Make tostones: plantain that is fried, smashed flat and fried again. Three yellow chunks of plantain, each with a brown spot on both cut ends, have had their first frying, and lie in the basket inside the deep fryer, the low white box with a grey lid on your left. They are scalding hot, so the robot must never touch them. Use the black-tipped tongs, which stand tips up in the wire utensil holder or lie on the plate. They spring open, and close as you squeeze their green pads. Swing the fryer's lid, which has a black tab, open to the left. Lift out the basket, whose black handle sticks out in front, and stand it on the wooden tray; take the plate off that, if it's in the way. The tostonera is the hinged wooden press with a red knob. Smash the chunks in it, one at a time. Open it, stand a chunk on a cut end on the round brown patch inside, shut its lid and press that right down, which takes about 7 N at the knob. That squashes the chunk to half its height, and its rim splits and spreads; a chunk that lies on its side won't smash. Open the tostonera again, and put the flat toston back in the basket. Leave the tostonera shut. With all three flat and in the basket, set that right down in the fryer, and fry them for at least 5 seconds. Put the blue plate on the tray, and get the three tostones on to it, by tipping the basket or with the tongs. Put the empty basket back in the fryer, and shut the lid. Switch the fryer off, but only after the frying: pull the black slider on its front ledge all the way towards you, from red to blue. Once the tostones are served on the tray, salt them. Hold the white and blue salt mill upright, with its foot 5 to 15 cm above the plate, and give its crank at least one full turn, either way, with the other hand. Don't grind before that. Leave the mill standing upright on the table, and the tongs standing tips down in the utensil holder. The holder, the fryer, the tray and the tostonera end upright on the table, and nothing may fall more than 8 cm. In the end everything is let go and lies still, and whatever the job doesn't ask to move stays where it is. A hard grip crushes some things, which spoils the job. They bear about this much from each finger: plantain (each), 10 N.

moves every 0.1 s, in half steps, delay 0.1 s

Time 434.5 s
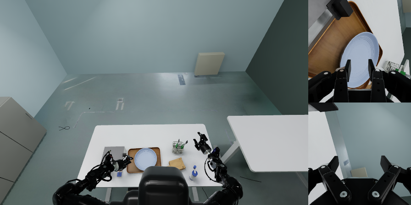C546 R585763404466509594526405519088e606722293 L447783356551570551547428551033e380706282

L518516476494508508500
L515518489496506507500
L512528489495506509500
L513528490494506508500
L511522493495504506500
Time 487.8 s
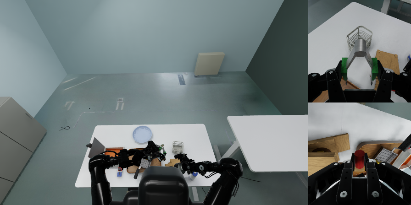C546 R522783339452585520413458474022e599689310 L512756365562565544558500419060e414700320

R527462512
R540452515
R547444519
R531464513
R534470515 L516508484500504500500
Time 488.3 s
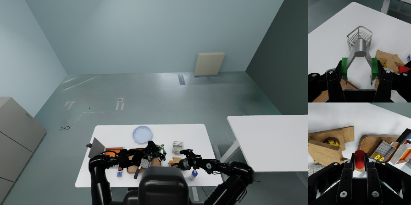C546 R531772341452585521413458474022e606681302 L512756365562565544558500419060e414700320

R550464518 L528516469500508500500
R560460522 L539522457500510500500
R537476515 L523514472500506500500
R538482516 L524514471498506499500
R556480521 L530516468500508500500
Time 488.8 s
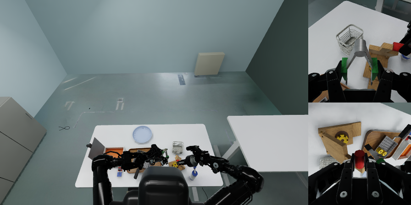C546 R541765345452585521413458474022e610678294 L517760359563565541554501416060e417702322

R563478524 L535520459497510500500
R543486517 L524512471498506499500
R534494515 L518510479500504500500
R534496513 L518512479500504500500
R534498513 L519510477
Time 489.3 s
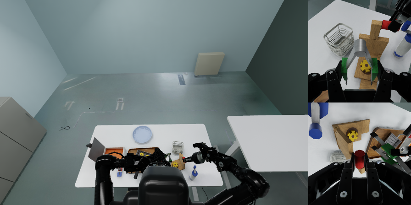C546 R553762349452585521413458473022e613678289 L523763352565566538550501413060e421705323

R527500512 L514508480498504499500e512496505
R521500510 L511506483e510494503
R518500507 L511502491
R516500506 L511502491501504498500
R516500506 L509504489
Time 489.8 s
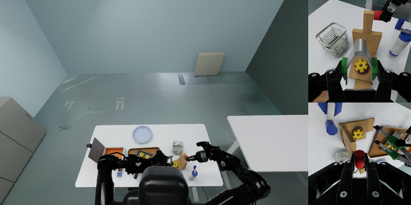C546 R559762351452585521413458473022e613678288 L526765349566566536548501412060e424705323

R516500506 L508506491
R515500504 L508506491
R509500502 L505502494
L503500497
hold
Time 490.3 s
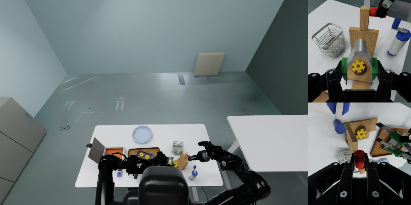C546 R562763351452585521413458474022e613678288 L528766347567565536547501412060e426706324

hold
L525506513498502499504
L549510528
L548508530
L543510520
L534516518
